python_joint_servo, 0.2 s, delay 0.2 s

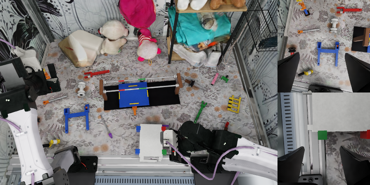R joints 67 34 27 -39 -15 -14, 41 -115 106, 2 71 -70, 100 -4 -1, 70. L joints 20 59 79 -60 8 5, 245 370 313, 76 14 -63, 18 -98 0, 90. Camera -157 -10 963, 49 3 -87, 1 -100 -3
right.servo_j([1.167, 0.589, 0.474, -0.689, -0.263, -0.248])
right.gripper.move(0.070)
left.servo_j([0.342, 1.036, 1.374, -1.051, 0.146, 0.094])
left.gripper.move(0.090)

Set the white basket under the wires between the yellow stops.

right.servo_j([1.169, 0.588, 0.431, -0.660, -0.256, -0.253])
